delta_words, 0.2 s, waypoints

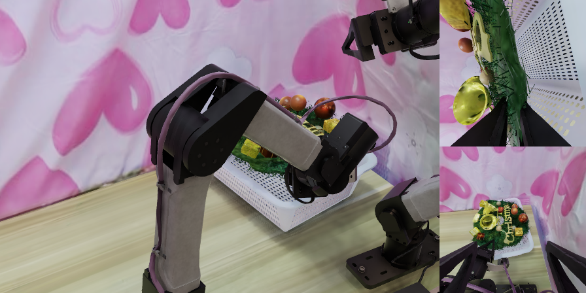R 252 363 852, -35 60 72, 90 0 44, 90. L 146 614 858, -17 49 86, 3 87 -49, 11. Camera 752, 0 56 83, 100 0 0

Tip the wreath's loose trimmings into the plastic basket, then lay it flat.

R right 0 tipaway 0 L right 51 up 39 away 31 tipaway 8 cw 3 tipright 10 close 11
